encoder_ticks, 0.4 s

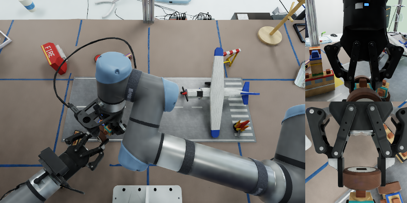R joints 25 -31 78 -85 125 -62, 331 133 116, -27 23 -94, 67 75 -1, 32. L joints 2 -97 -98 -181 -43 -22, 301 161 131, 70 -61 -37, -65 -76 2, 52. Camera 226 -18 691, 35 -1 -94, -1 -100 1
2331,1691,2931,1080,3476,1343,32,2067,948,933,-16,1561,1797,52

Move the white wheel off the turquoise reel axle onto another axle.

2333,1673,2960,1064,3470,1339,0,2081,965,915,-14,1570,1796,12
